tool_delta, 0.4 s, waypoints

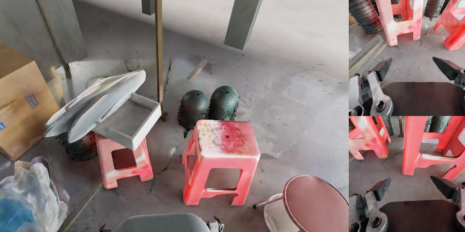R 211 1132 309, -15 60 79, 98 -3 20, 101. L -217 1123 273, 7 59 81, 100 -3 -7, 101. Camera 1354, 4 75 65, 100 -5 0

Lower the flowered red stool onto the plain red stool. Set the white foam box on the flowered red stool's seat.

R519518497498507486500 L529503502496504487500
